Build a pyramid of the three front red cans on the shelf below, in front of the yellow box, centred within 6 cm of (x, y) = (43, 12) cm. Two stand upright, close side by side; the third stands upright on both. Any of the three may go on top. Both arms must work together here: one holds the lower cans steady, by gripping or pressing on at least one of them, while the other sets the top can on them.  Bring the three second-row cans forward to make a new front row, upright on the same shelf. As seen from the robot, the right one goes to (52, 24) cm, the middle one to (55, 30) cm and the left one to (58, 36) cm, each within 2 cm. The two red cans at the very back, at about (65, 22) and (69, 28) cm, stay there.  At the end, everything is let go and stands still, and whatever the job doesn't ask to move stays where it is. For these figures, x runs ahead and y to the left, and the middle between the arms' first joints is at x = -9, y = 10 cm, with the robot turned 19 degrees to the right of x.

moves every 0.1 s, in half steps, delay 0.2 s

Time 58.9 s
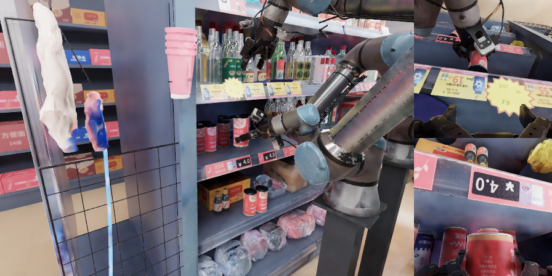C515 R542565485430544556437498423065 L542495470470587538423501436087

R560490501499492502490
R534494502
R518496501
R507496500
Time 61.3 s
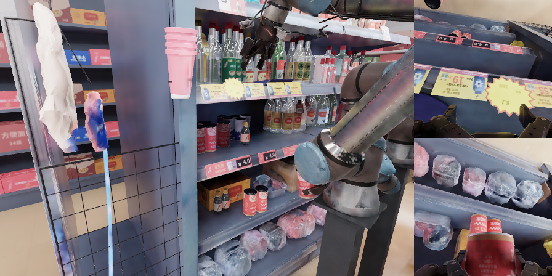C515 R612624474435559548441501420065 L542495470470587538423501436087

R506506501
R504504500
hold
hold
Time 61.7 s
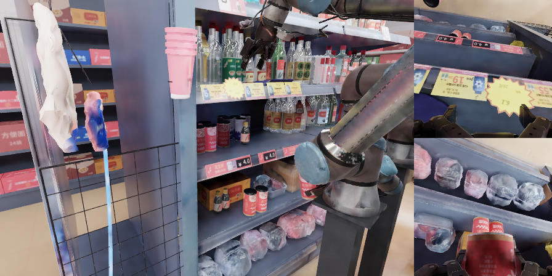C515 R614624475436559549440502420065 L542495470470587538423501436087

hold
R499508490500498500490
R504534463502496501490
R516572423504492505490
R535616379507486509490
R565658341509482512490
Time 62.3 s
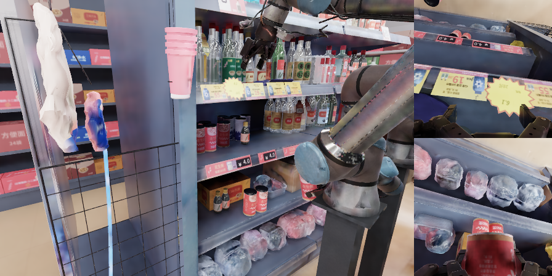C515 R614627472435559548441502419065 L542495470470587538423501436087

R598690318510476515490
R587654356509480512490
R613666358510478515490
R638672371509476520490
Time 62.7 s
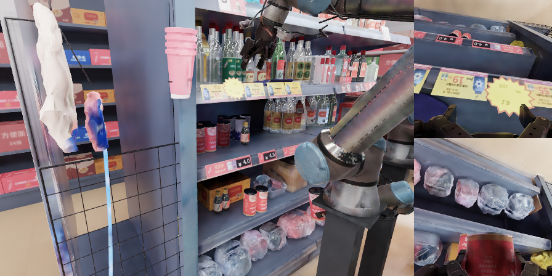C515 R622646453429554545448502415065 L542495470470587538423501436087

R615636401507480516490
R633642412505478519490
R637636428505476519490
R635626443504476521490
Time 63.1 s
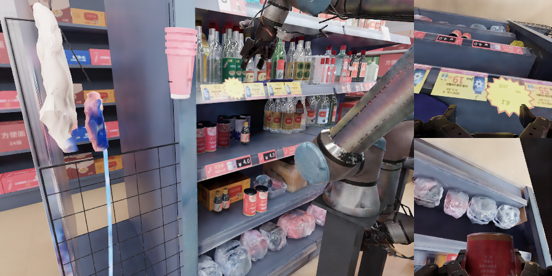C515 R637664439422547540455502411065 L542495470470587538423501436087

R613602460504480516490
R577570476502486513490
R547540488500492507490
R523520493
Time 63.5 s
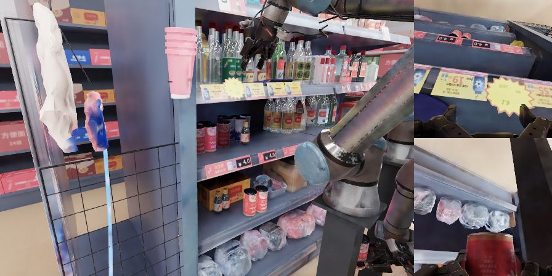C515 R652679432415540534464501407065 L542495470470587538423501436087

R511510497
R504504498
hold
hold
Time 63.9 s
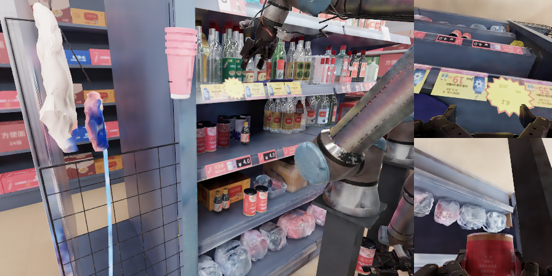C515 R655681432414539532465500406065 L542495470470587538423501436087

hold
hold
L500500500500500500487
L500500500500500500487
L500500500500500500487
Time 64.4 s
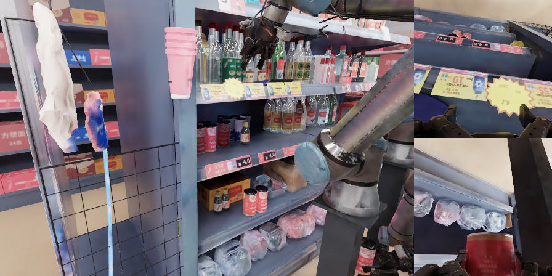C515 R655681431414539532465500406065 L542495470470587538423501436087

hold
hold
hold
hold
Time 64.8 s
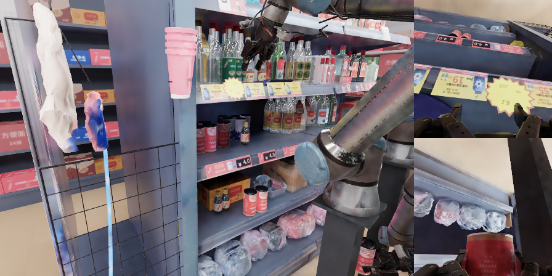C515 R655681431414539532465500406065 L542495470470587538423501436074

L497516493498500499500
L487558476493498496500
L475624448487496490500
L466696409480494483500
L468764367476492474500
L477722383481492477500
L494754351480492472500
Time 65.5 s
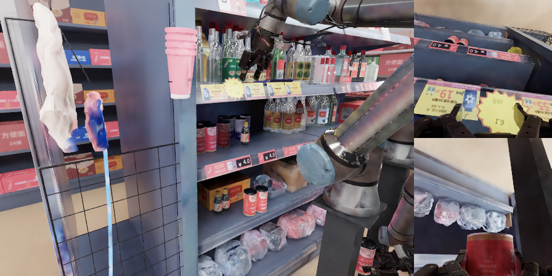C515 R655681431414539532465500406065 L539511463473591532424500435074

L503686387487494478500
L524722356489492472500
L525668389492494479500
L552704359493490473500
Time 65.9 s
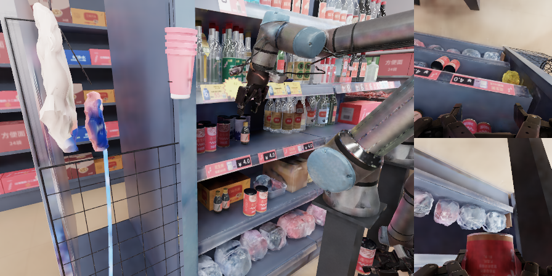C515 R655681431414539532465500406065 L538539447482595524426503432074

L580720343495490469500
L571680370498490473500
L590680370500490472500
L596656387503490476500
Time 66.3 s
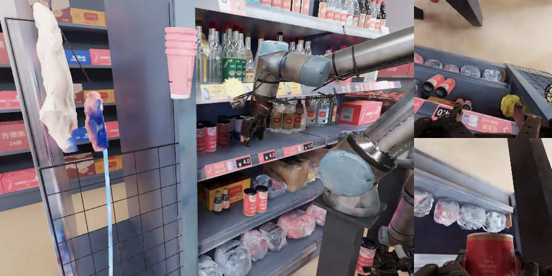C515 R655681431414539532465500406065 L544564430492598521430509429074

L586628407503492479500
L566588437504494486500
L542554462502496492500
L523528481
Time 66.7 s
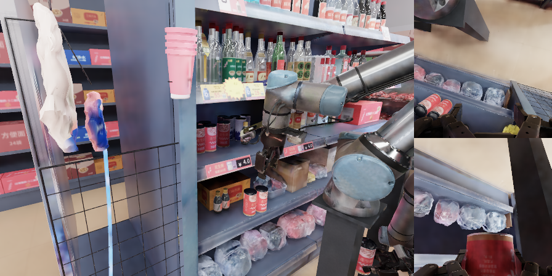C515 R655681431414539532465500406065 L554581417501598521434517427074

L512514491
L505506496
L504502498
hold
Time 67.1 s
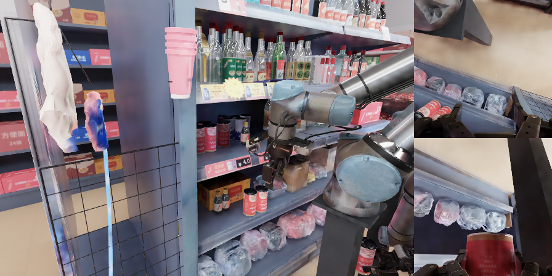C515 R655681431414539532465500406065 L557584415502598522435518426074

hold
L496498502
L488496509502500501500
L474492520504500505500
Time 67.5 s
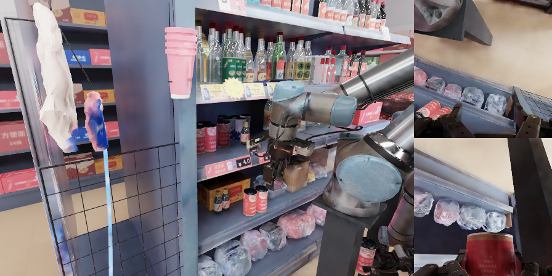C515 R655681431414539532465500406065 L557585414502597522435518426074

L457486533509502508500
L441480548512502512500
L423474561516502516500
L408470575518502520500
L394464588523502523500
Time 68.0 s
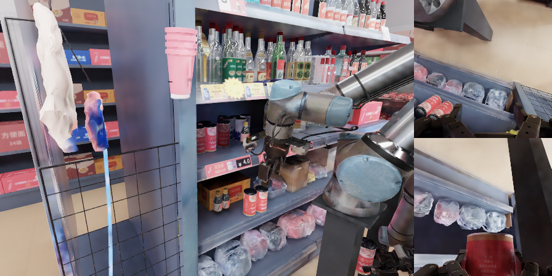C515 R655681431414539532465500406065 L552583419499597526434519427074

L383462598526504527500
L372458608527504528500
L367456616530506532500
L364456621532506533500
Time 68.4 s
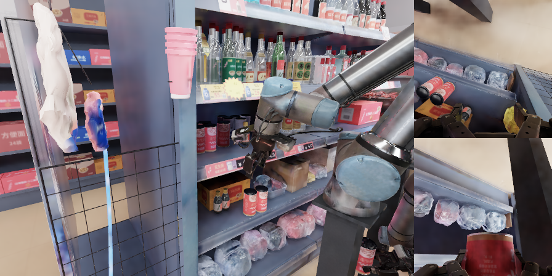C515 R655681431414539532465500406065 L539579429490593535431519430074

L362456625535506535500
L364458628537508536500
L369460629536508538500
L375464626537510539500
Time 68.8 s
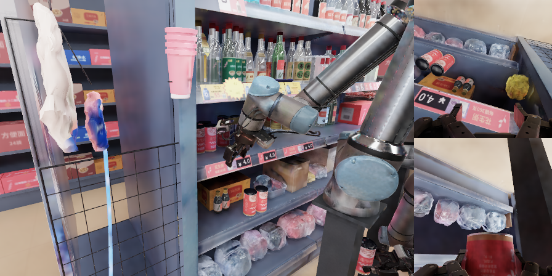C515 R655681431414539532465500406065 L523574443478585548427518434074

L384468624537510539500
L394472618537510539500
L405478611536512538500
L418484605536512538500
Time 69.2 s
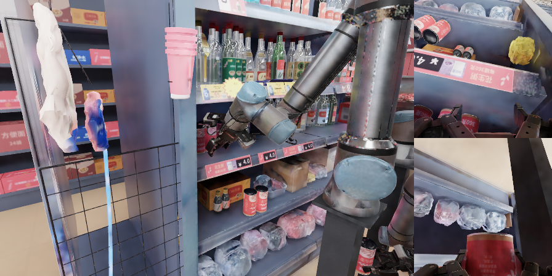C515 R655681431414539532465500406065 L508569458467572561422515440074

L432488597534512537500
L445494588534512537500
L458498577532512536500
L470502569530512532500
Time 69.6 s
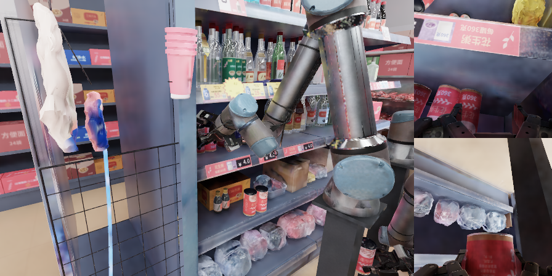C515 R655681431414539532465500406065 L498567471460557572417511446074

L481506559528512531500
L489510549525510529500
L496512542522510525500
L501512533519508523500
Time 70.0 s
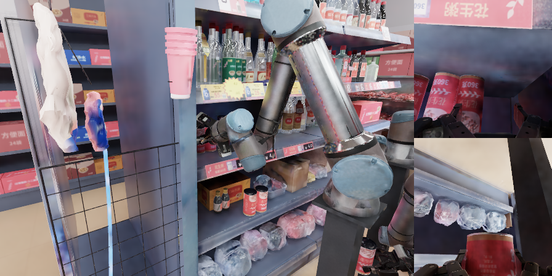C515 R655681431414539532465500406065 L494567478457541580413506451074

L505512526516508519500
L505510519512506514500
L505508515510504511500
L504506509506502506500
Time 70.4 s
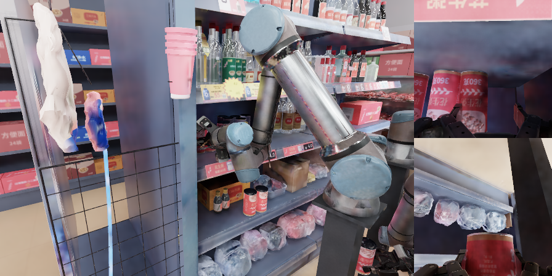C515 R655681431414539532465500406065 L494569482457531585411501454074

L501504505
L500504504
L501502503
hold
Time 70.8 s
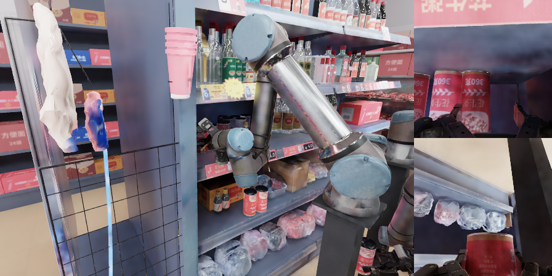C515 R655681431414539532465500406065 L495569483457528586411500455074

hold
hold
hold
hold
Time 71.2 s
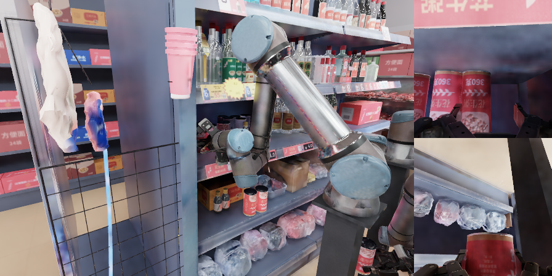C515 R655681431414539532465500406065 L495569483457527586411500455074

L486510543497504498500
L470526627490510494500
L466532669485512493500
L473528650487510494500
L483520609490508497500
L492512563494504499500
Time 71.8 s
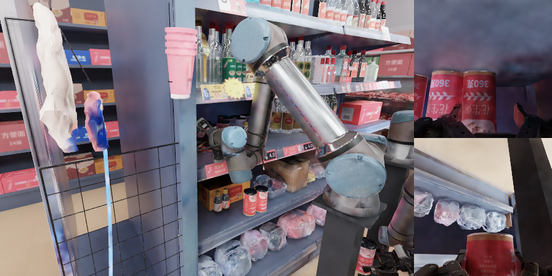C515 R655681431414539532465500406065 L492572497460532586409500458074

L498506531
L499504513
L499502506
hold
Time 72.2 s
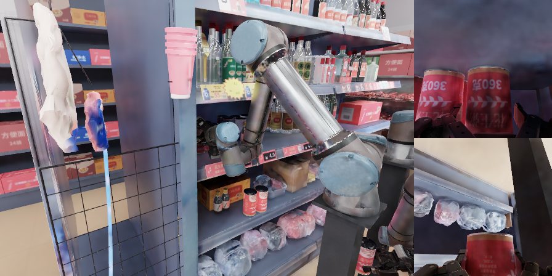C515 R655681431414539532465500406065 L491573505462534586409500460074

hold
hold
hold
hold
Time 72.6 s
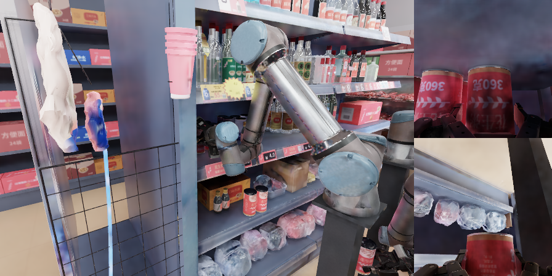C515 R655681431414539532465500406065 L491574505462535586408500460074

L501498498500500500460
L501498498500500500460
L501498498500500500460
hold
L500498500500500500460
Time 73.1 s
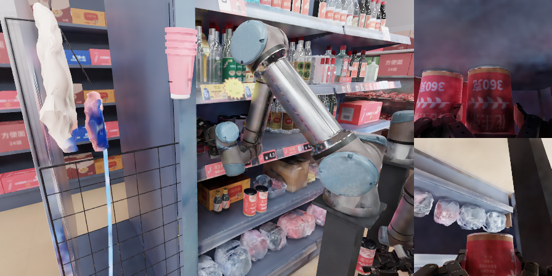C515 R655681431414539532465500406065 L491574505462535586408500460063

L500498500500500500460
L503488495500500500460
L504476489
L504478489
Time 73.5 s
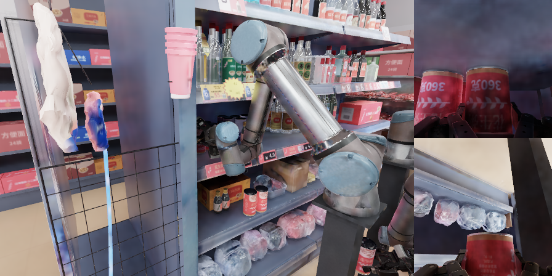C515 R655681431414539532465500406065 L491574505462535586408500460063

L502482492
L502490497
L501494498
hold
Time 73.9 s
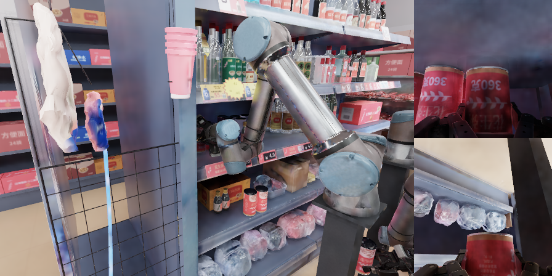C515 R655681431414539532465500406065 L491571503462535586408500460063

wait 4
L501500491500494500490
L501500479500486500490
L501500471502478501490
L503500464502474501490
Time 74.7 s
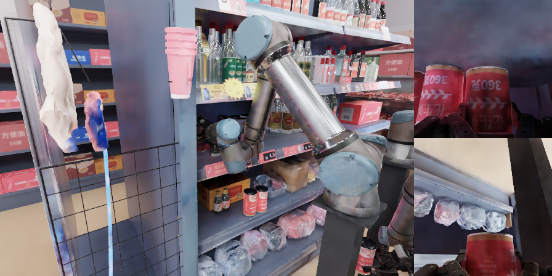C515 R655681431414539532465500406065 L491571503461535585409500459063

L503500460502470501490
L502500457501470498490
L502502457501470498490
L503502455501470498490
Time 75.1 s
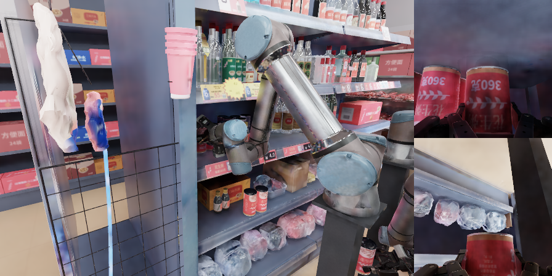C515 R655681431414539532465500406065 L492571498452534581414500449063

L502504457500470500490
L503504455500470500490
L502510457500470500490
L502516457500470500490
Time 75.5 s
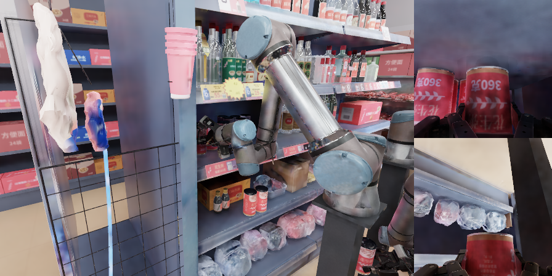C515 R655681431414539532465500406065 L492571493442534574421500438063

L502516469500478500490
L502514478500484500490
L502510489500492500514
L501506494500496500512
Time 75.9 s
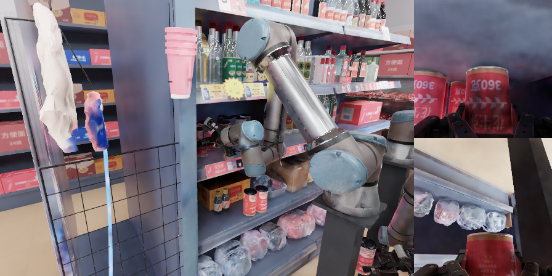C515 R655681431414539532465500406065 L492572489434534567428500430063

L501504498500498500512
L501502498500498500512
L513490487500500500508
L527478474
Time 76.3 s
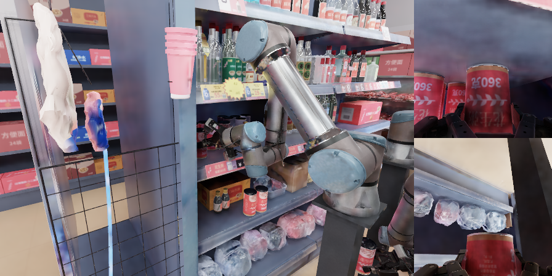C515 R655681431414539532465500406065 L492573488433534566430500429075

L546460455
L561442441
L552450449
L538464464
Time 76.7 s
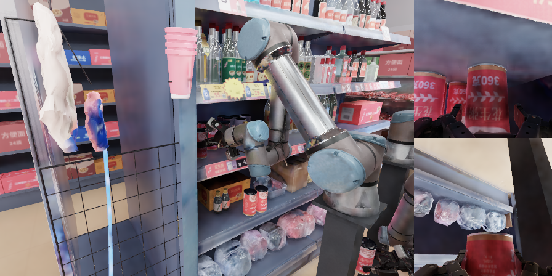C515 R655681431414539532465500406065 L496570484433534566430500429075

L522478478
L511488490
L505492496
L501494498
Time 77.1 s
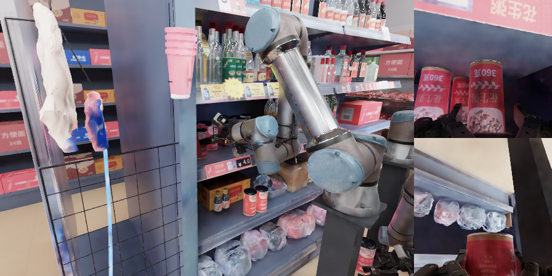C515 R655681431414539532465500406065 L500566480433534566430500429075

hold
hold
hold
hold
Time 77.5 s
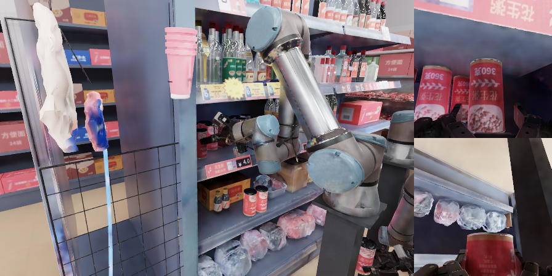C515 R655681431414539532465500406065 L501565480433534566430500429075

hold
L524512522500506500500
L582534566500518500500
L641552603500532500500
L657556608498536499500
L627544584498528499500
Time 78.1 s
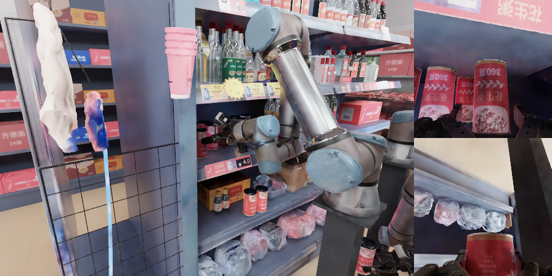C515 R655681431414539532465500406065 L506567484436534569427500432075

L586528552498520499500
L549516527500510500500
L525508513
L511504504
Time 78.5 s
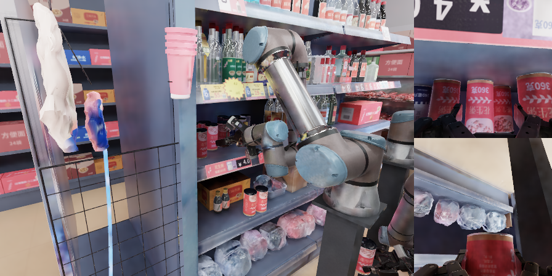C515 R655681431414539532465500406065 L520572494445534576419500441075

L506504501
hold
hold
hold
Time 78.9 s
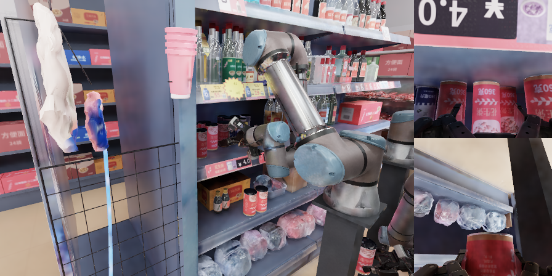C515 R655681431414539532465500406065 L522573495445534577419500442075

hold
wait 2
L480504525
L442508582
L403504638
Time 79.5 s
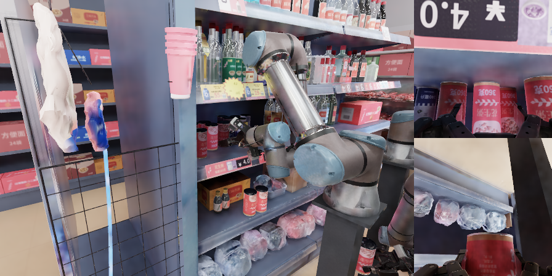C515 R655681431414539532465500406065 L522573495445534576419500442075

L390496651
L411492621
L440490581
L466490545
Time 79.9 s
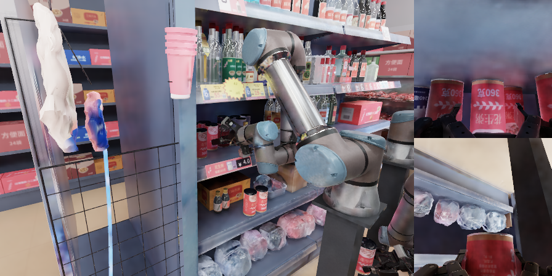C515 R655681431414539532465500406065 L511574509445534576419500442075

L484494523
L493494512
L497496505
L499496502
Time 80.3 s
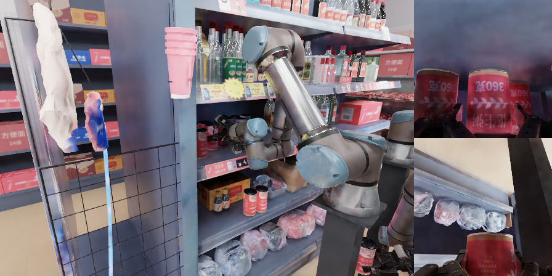C515 R655681431414539532465500406065 L507574515445534576419500442075

hold
hold
hold
hold
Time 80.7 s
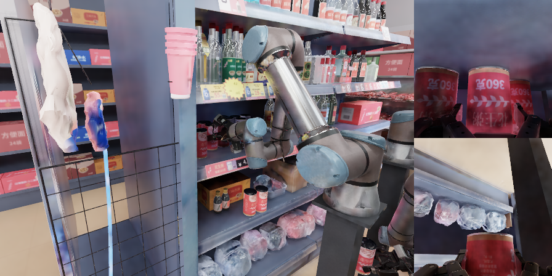C515 R655681431414539532465500406065 L507573515445534576419500442075

L501500498500500500460
L501500498500500500460
L500500500500500500460
hold
L500500500500500500460
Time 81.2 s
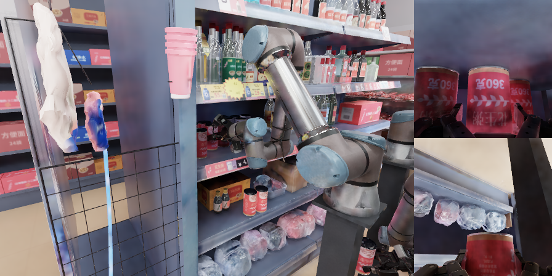C515 R655681431414539532465500406065 L507573515445534576419500442063

L500500500500500500460
L505490496500500500460
L508480491
L507480492
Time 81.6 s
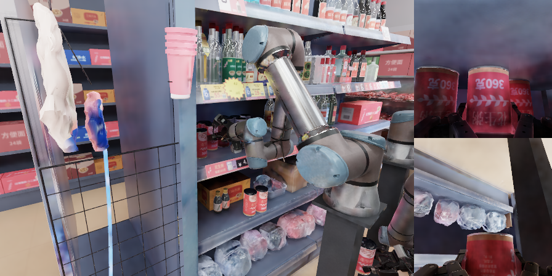C515 R655681431414539532465500406065 L507573515445534576419500442063

L506482494
L502488497
L501494498
hold
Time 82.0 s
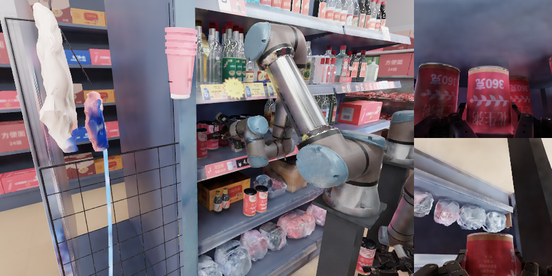C515 R655681431414539532465500406065 L508571514445534576419500442063

hold
hold
L500498488500490500490
L502500478500478500490
L501500468500468500490
